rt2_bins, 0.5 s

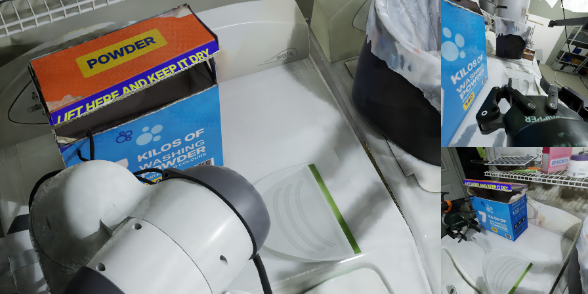R 347 -77 123, 10 -96 -25, -97 -16 20, 77. Camera -288 93 1234, 55 -18 -81, -33 -94 -1

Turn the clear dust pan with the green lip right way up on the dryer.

0 128 134 170 159 130 127 0
